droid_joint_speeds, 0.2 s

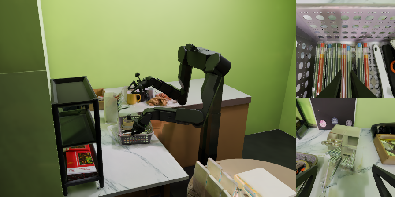R joints -4 5 -1 -119 -5 -1 54, 446 -234 220, 93 -2 -36, -1 -100 1, 99. L joints 33 -17 -47 77 34 25 -55, 544 107 35, 56 -13 -82, -24 -97 0, 16. Camera 1010 1610 856, -33 -88 -34, -94 35 0

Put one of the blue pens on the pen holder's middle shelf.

[0.00, 0.00, 0.00, 0.00, 0.00, 0.00, 0.00, 0.01, 0.00, 0.00, -0.01, 0.00, -0.01, 0.00, 0.00, 0.83]
